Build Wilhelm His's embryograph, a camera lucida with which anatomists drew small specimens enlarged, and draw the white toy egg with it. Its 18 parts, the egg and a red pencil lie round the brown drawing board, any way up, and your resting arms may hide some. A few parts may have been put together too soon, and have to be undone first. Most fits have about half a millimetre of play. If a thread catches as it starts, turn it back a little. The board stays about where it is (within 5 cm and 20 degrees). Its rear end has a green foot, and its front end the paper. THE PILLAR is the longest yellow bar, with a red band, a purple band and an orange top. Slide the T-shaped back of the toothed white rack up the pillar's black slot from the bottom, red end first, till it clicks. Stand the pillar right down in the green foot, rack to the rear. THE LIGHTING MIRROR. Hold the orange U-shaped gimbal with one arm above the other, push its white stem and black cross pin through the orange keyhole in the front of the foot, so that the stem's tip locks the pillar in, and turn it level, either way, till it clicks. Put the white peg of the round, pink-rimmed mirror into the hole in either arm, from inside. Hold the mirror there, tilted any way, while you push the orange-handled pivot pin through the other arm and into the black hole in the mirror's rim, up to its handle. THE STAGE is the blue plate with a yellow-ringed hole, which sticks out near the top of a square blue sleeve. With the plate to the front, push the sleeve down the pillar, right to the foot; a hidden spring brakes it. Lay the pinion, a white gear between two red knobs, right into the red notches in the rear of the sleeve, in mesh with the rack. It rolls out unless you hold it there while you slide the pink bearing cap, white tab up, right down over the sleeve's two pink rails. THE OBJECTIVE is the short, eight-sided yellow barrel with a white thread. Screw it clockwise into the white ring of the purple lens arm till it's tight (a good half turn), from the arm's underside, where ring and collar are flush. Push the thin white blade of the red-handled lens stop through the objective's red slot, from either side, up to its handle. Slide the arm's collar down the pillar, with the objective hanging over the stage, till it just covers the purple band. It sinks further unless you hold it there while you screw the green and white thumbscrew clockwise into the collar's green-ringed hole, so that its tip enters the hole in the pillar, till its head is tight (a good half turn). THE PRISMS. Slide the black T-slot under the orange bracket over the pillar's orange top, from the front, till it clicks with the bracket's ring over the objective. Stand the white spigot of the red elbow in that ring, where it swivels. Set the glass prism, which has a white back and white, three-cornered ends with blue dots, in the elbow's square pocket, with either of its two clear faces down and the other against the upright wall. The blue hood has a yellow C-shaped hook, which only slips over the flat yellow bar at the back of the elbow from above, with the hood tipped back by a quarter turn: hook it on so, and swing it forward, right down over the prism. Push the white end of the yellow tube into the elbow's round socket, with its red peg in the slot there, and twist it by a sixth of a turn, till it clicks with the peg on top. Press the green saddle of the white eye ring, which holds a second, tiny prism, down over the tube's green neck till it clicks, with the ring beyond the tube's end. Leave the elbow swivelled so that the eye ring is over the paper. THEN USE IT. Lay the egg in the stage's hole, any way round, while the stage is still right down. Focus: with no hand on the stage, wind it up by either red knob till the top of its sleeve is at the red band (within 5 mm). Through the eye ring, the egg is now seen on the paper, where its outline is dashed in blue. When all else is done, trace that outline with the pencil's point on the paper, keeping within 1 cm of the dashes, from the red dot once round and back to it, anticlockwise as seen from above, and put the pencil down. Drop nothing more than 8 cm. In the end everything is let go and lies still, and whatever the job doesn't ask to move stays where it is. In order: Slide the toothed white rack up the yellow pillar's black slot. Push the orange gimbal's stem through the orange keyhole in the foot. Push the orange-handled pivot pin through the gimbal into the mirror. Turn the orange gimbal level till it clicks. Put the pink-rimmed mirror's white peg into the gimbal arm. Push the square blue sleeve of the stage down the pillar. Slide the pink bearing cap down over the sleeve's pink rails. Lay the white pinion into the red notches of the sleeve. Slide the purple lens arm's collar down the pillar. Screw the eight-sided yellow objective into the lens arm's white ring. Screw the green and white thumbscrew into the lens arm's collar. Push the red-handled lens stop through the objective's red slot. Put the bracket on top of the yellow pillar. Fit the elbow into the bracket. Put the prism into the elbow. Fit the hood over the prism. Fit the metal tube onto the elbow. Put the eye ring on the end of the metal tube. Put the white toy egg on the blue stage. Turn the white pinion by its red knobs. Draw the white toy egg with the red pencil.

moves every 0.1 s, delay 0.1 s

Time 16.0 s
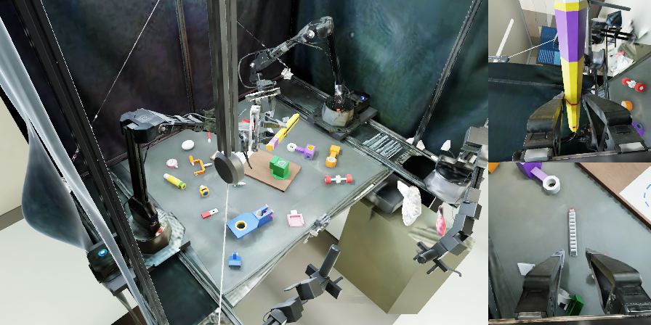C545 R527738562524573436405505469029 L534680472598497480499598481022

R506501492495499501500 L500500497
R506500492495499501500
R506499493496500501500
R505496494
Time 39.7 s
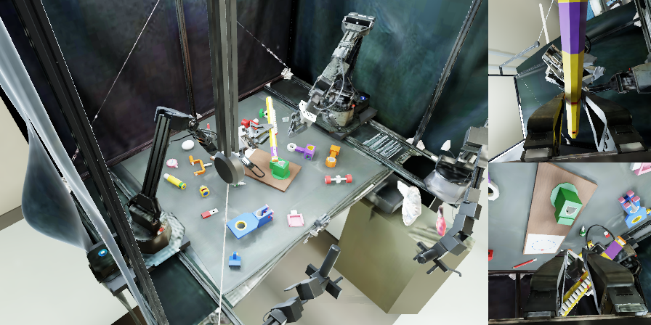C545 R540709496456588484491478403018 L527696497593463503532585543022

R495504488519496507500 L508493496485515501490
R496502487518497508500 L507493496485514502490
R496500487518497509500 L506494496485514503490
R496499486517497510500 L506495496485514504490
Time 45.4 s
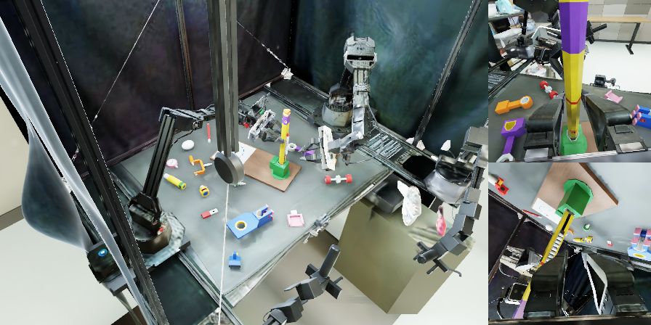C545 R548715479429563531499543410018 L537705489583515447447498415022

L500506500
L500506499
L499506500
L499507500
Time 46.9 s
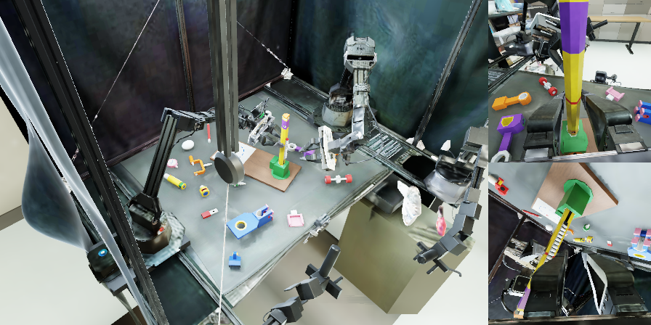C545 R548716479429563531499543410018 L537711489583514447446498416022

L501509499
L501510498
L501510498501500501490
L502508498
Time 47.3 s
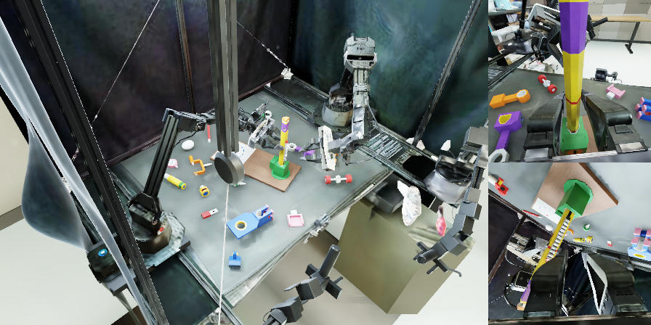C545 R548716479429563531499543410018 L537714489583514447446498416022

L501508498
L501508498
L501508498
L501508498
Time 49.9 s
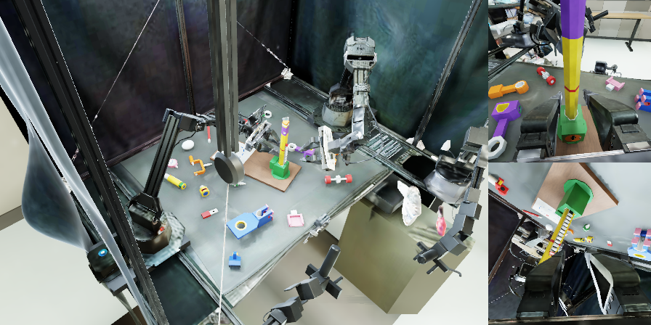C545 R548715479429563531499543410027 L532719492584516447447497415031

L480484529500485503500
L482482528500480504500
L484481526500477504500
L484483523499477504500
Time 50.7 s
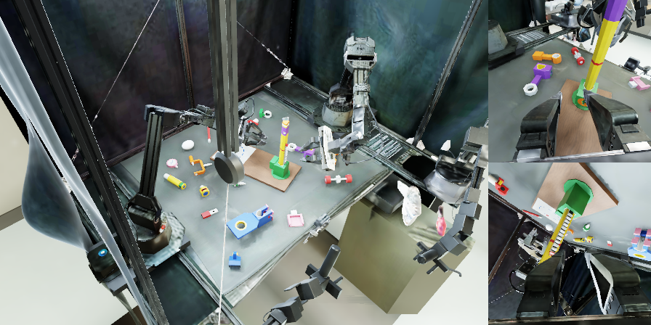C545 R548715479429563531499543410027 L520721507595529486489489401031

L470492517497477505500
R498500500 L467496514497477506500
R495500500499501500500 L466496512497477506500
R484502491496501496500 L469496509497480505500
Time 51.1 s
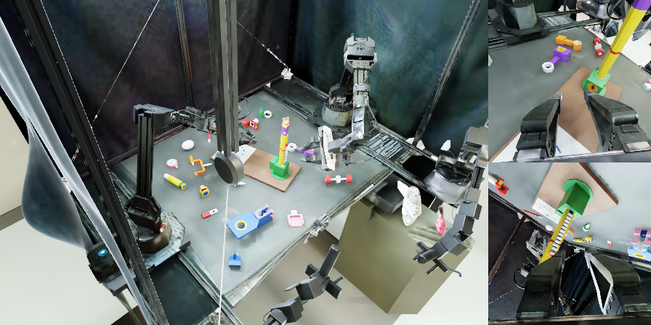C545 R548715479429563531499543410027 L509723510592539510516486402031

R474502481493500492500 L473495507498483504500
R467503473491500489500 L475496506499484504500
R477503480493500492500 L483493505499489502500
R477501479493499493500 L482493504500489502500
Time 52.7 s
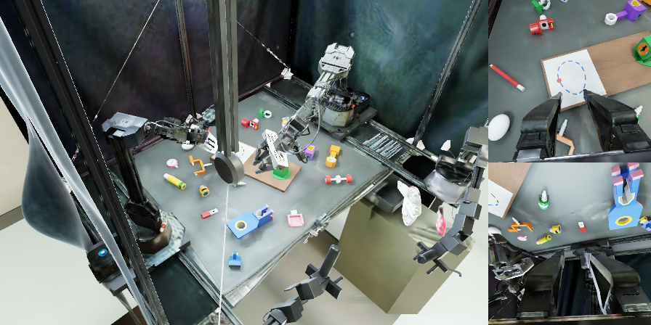C545 R506712459446584496520508402027 L475727509552564557571504430031

R469491499493498501500 L486492495502492504500
R470493503494498501500 L485492495503492504500
R468494504493497502500 L481492493503491506500
R461493506493496502500 L476490491504489507500
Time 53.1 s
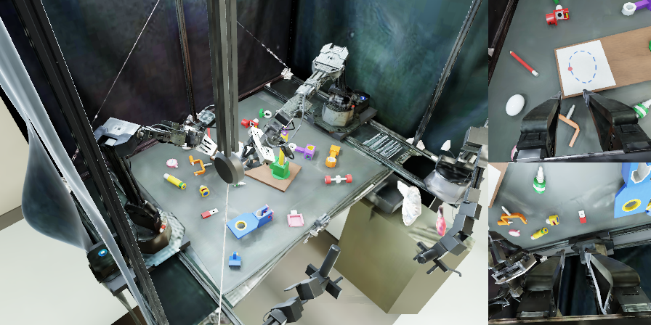C545 R496710460446583488524502403027 L468726506540566564578512438031

R458497516494498502500 L474488490504489508500
R460500521495498502500 L473487489504489508500
R465502521496498502500 L473488489503489508500
R473510525 L472487488503487506500
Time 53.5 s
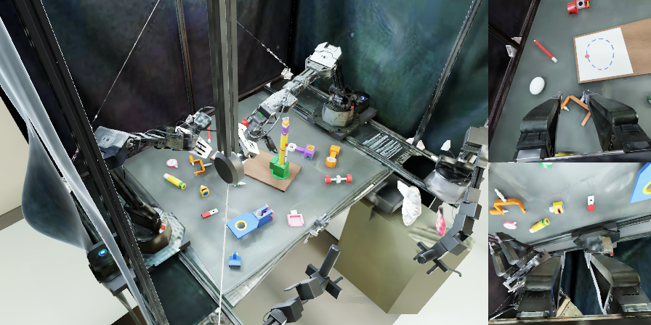C545 R482710467445581482528498404027 L458722503523566572582526449031

R479517528499499499500 L472486486505487506500
R482517529500499499500 L473486486505488507500
R485516531500499499500 L473485486505489508500
R488515532500500499500 L472484485505489508500
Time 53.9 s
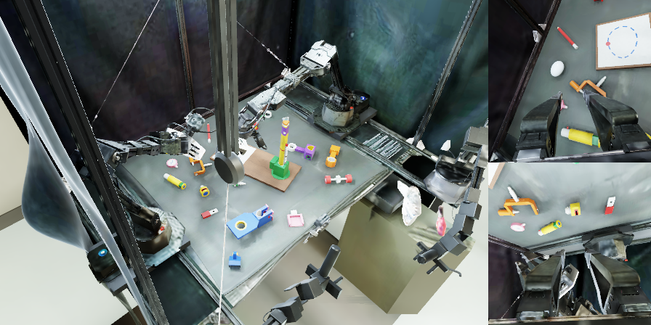C545 R475717477447583482530499405027 L447718498505563577585537464031

R489514533 L471484484505489508500
R491512533499500500500 L472484483505489507500
R492511534500500500500 L472483482505489506500
R492511535 L473483482505489506500
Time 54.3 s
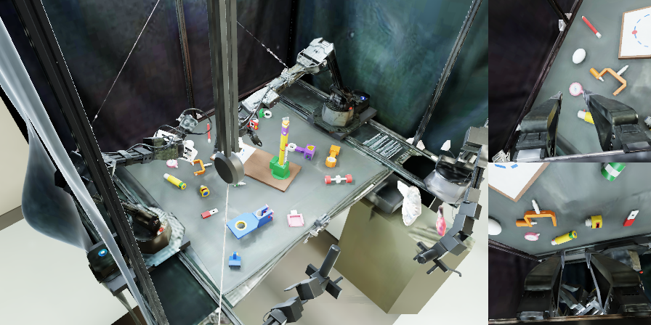C545 R472725489449584483531500405027 L436712492488558581585548478031

R494513535500501499500 L472483481505489506500
R496513531 L474484481505490505500
R498512527500500499500 L477486483505491504500
R499506517 L484490489503494503500
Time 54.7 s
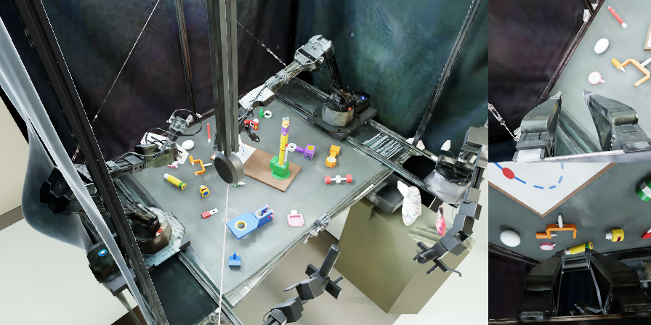C545 R471732501451586485532502405027 L426706485474551582583555492031

R497507510 L493495495502497501500
R495507504 L499497500
R495509503499501500500 L502499501
R495511503 L503499502
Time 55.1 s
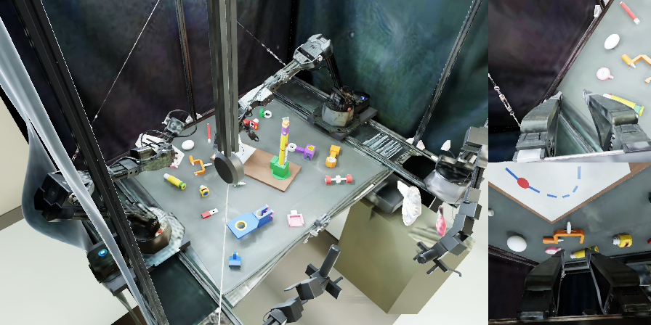C545 R470735505451586485532502405027 L422704482469549582582557497031

R495511502 L503499502
R495509502 L503499503
R494508502 L502499503
R494508502 L502499502
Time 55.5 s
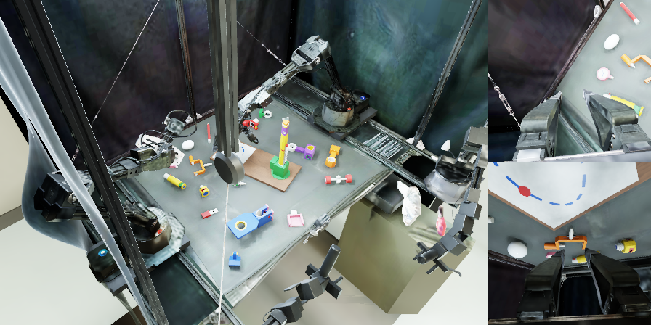C545 R470739506452587486532502405027 L422704482469549582582557497031

R494507501499500500500 L501499501
R496504501
R496501500
R496500499 L501498501
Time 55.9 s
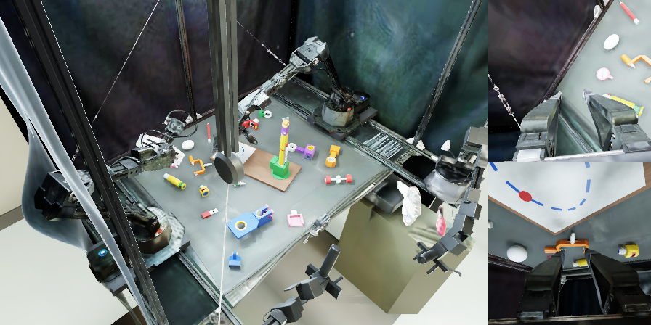C545 R470741506453587486532502405027 L422705482469549582582557497031

R496499499 L501498501
R496499499 L501498501
R496499499
R496498500
R497498499
R498498500
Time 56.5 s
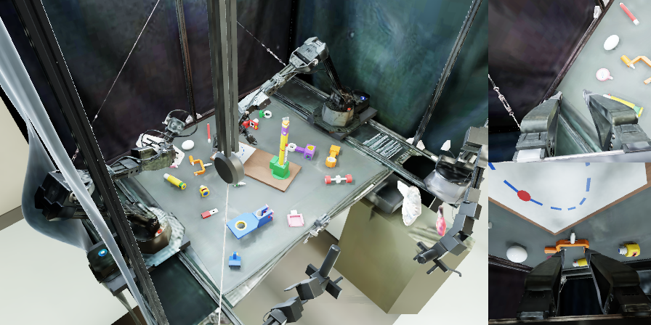C545 R469741506453587485532501405027 L423704482469549582582557497031

R498499500
hold
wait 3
R495506498
R491513497500501501500
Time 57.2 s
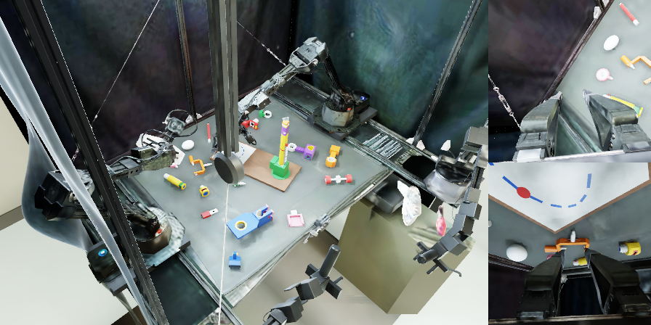C545 R468741506452587485531501405027 L423704482469549582582557497031

R492511496
R493510498
R494510498
R496508498
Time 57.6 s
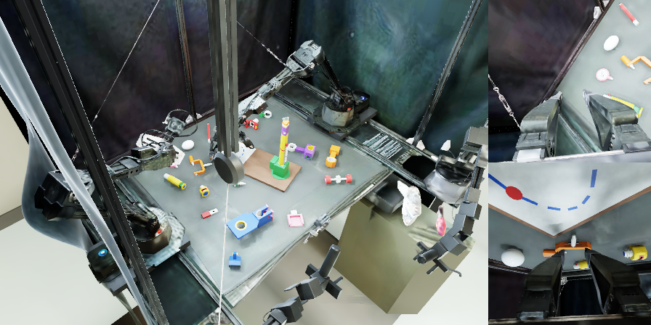C545 R466745505452586485531501405027 L423704482469549582582557497031

R495506499
R495506499
R495507499
R496507499
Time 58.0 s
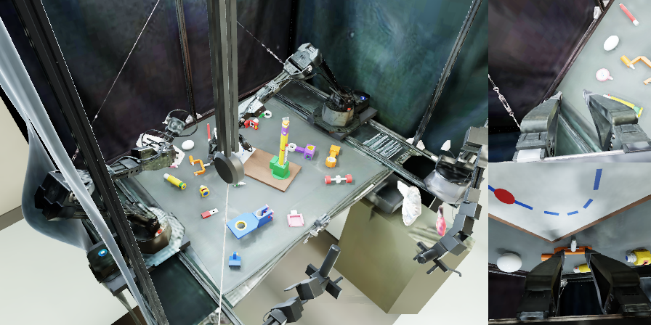C545 R464748504452586485531501405027 L423704482469549582582557497031

R496506498
R495507499
R496505498
R498502500
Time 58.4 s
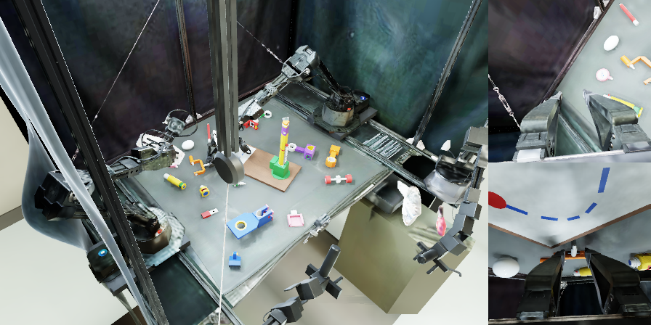C545 R463751504452586485531501405027 L423704482469549582582557497031

hold
hold
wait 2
R500499499499500500473
R500499499500500500473
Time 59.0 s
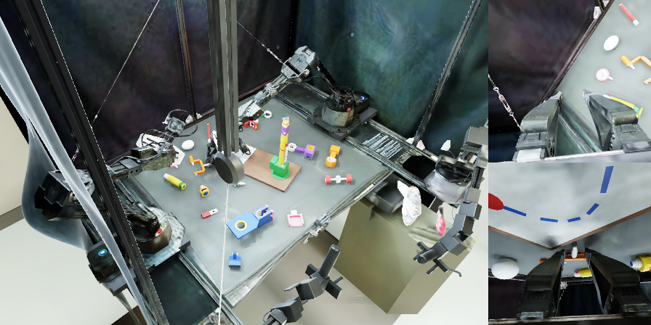C545 R463751504451586485531501405020 L423704482469549582582557497031

R500499500500500500487
R500499500500500500495
R500499500500500500495
R500499500500500500495
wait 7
R501493500
R501485500
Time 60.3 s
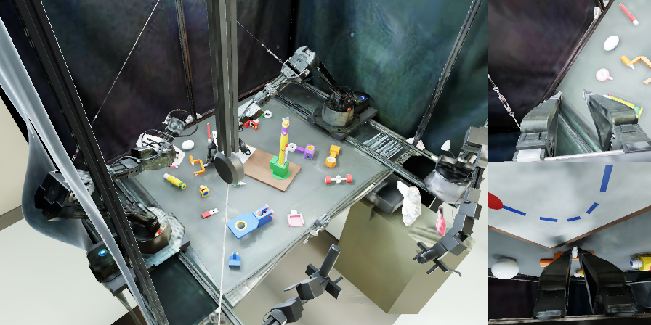C545 R463751504452586485531501405006 L423704482469549582582557497031

R501478500
R499474499
R498471498
R497471498
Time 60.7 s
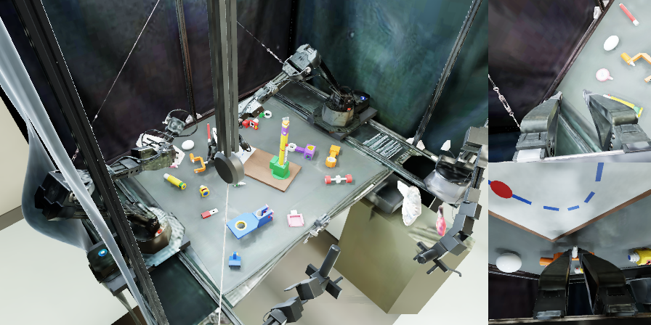C545 R463747504453587486530501405006 L423704482469549582582557497031

R498478498
R499486499
R499490499
R499492499
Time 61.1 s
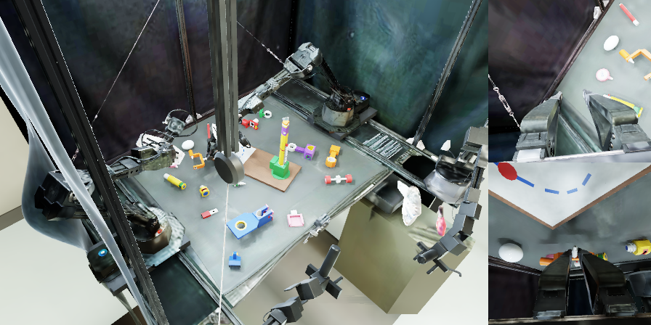C545 R463743504453587486530501405006 L423704482469549582582557497031

R499492499
R499492499
R499494499
R500497499
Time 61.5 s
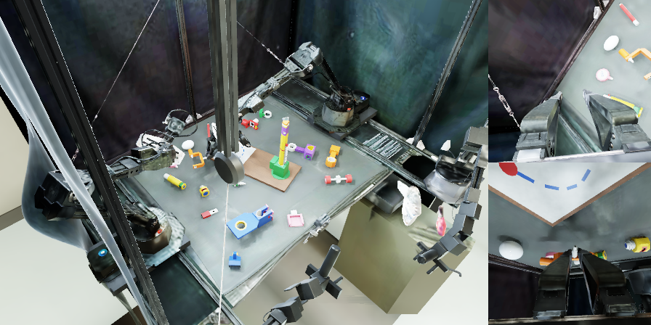C545 R463741504452586485530501405006 L423704482469549582582557497031

hold
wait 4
R509491491502500497495 L506505503497505502500
R517483482504500495495 L513509505495510505500
R522479477505499494495 L514511506494512506500
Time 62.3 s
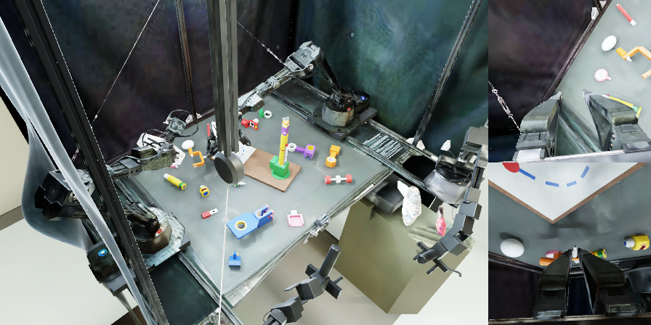C545 R463739504453587487530501405006 L424705483472549582581558493031

R526484470507502494495 L511511505494511506500
R526487469508505495495 L510511504494511506500
R528491468510507496495 L509512503494511507500
R520498477507504497495 L505509502496507505500
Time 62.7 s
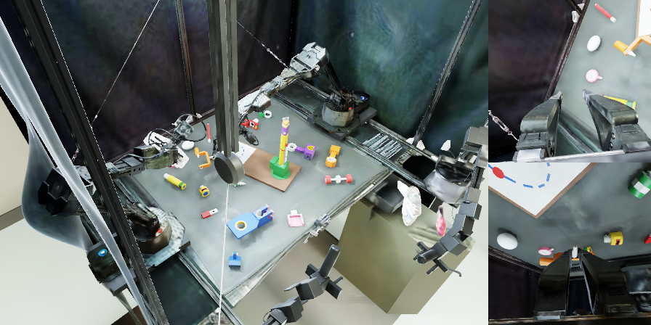C545 R471731494458590495526507404006 L430708485481553583575563477031

R520499481509506498495 L506510502496508505500
R519495484510511500495 L509513502495511507500
R520495484510511500495 L509513502495511507500
R526494480510510502495 L509514501495512507500
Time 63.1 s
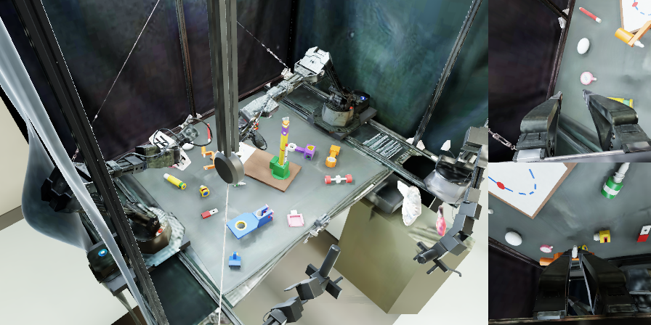C545 R478726487458590507515515402006 L434710486488556582567566465031

R528491480511512504495 L510516500494513508500
R522494486509510504495 L508515499495511507500
R525496486510509505495 L508516498495511506500
R528495486511510506495 L510517498495513507500
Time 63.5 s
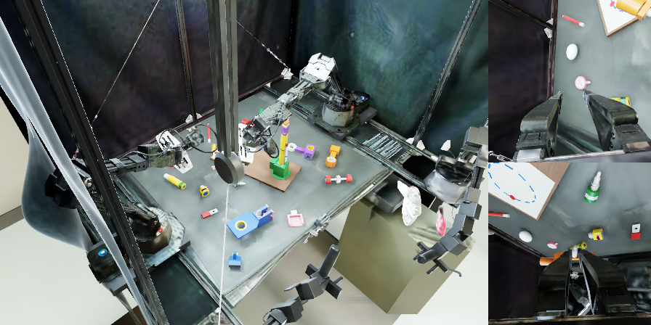C545 R486720480455587522501525403006 L439713487497559581555569452031

R525497489510509505495 L507516498495511506500
R531501486511507506495 L508516497495512506500
R535505488513507507495 L509516497496513506500
R534505489512506506495 L508516496496511505500
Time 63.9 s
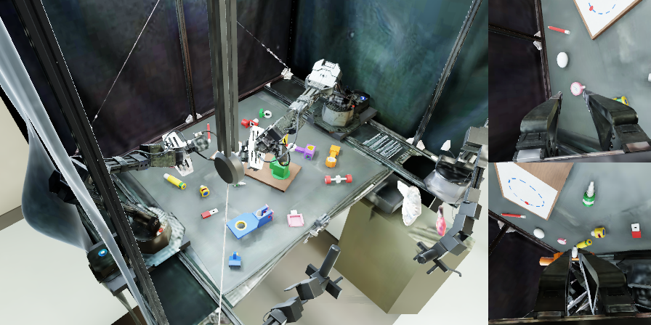C545 R496716476451580536488534407006 L444717487506562578541570441031

R536500493513505507495 L509516496496513506500
R536496499514505509495 L512517495496515506500
R529497502512504508495 L508515495497512504500
R529495506512504509495 L509514495497512504500
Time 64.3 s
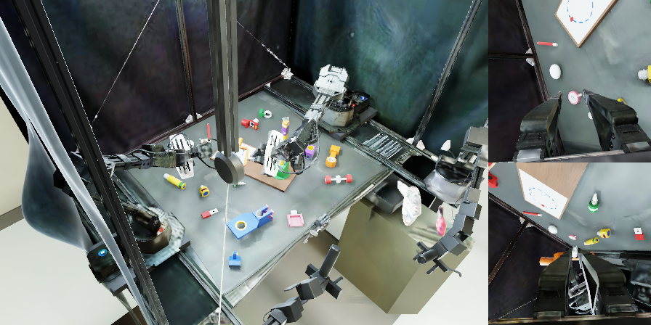C545 R508713473447570548478544413006 L449721487515565575524571434031

R531489511513505511495 L510515494497514505500
R526487511511504509495 L508514494497512504500
R516491506507501505495 L510514493498513503500
R507498504504500502495 L513515492498516504500
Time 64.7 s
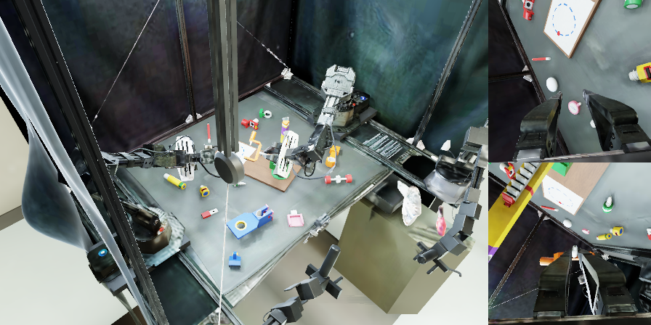C545 R517709475442558558470550419006 L454724486524567570508571430031

R501501505503501501495 L516515491499520505500
R500501504 L516515490499520504500
R500501503 L516515489500520503500
R500502503 L516513489501520502500
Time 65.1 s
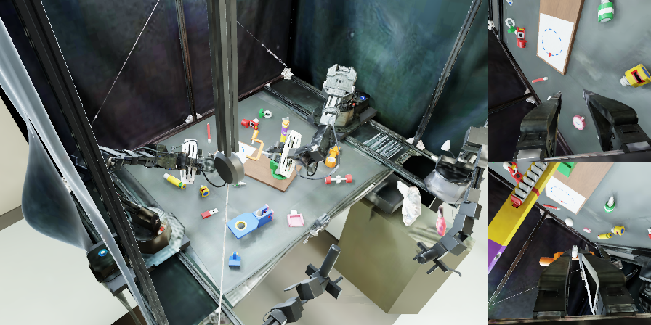C545 R518708475442556559469551420006 L461727484537568563487571431031

R500502502 L517511488502520501500
R500503502 L517510488502519500500
R500503501 L516508487503519499500
R500503501 L515507487504519499500
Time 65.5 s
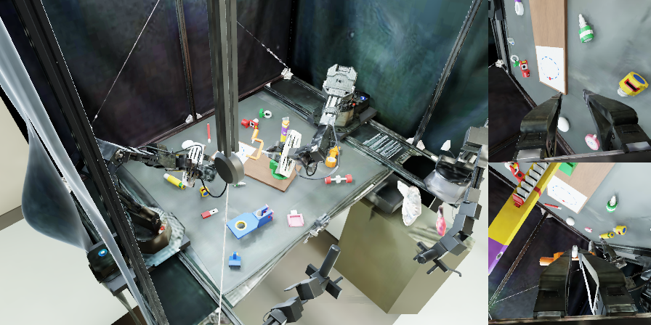C545 R518708476442556559468552421006 L469730481552567554466573441031

L515505487506519498500
R501503500 L515503486506518497500
L514501486507517496500
L514499487508517495500
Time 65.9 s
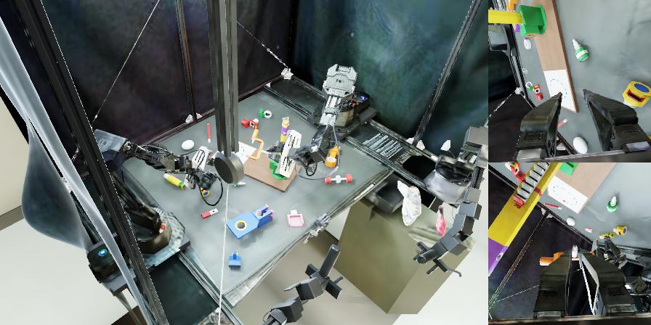C545 R518708476442555560468552421006 L476730478565562544454578459031

L513497487509516494500
L511496487509515493500
L510493487510514493500
L509491488511513492500
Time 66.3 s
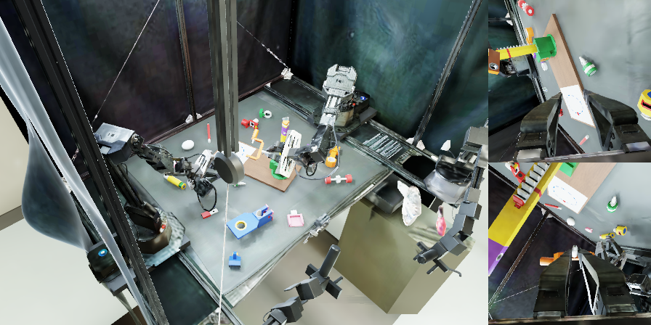C545 R518708476442555560468552421006 L482728474578552535451585481031

L508489488513513491500
L507488488513512491500
L505486490514510490500
L505484490514508489500
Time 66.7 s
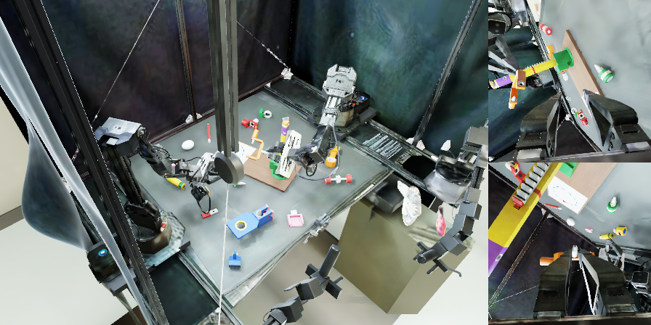C545 R518709476442555560468552421006 L486724471588539527458591506031

L503482492515507489500
L502481493516506489500
L500480494516504488500
L500479494516503488500
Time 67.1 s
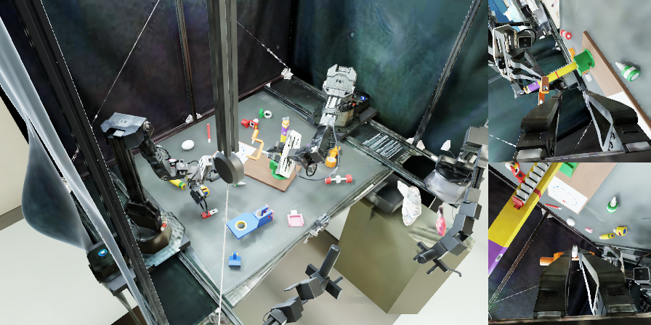C545 R518709476442555560468552421006 L489718468595522522472591530031

L500480495516501488500
L501483496514500490500
L501487496510500492500
L502491497506499495500
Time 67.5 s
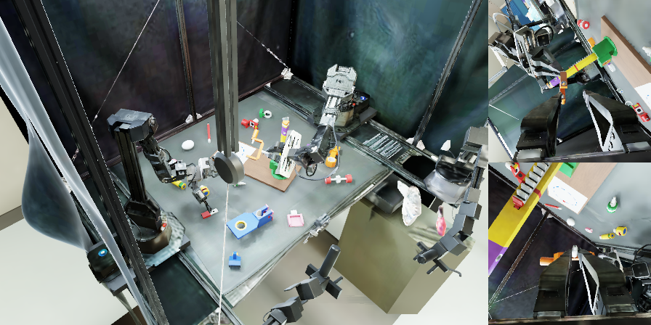C545 R518709476442555560468552421006 L490712468598505521484586549031

L503494499504498497500
L504495500504498497500
L505494502504498497500
L505493504504498497500
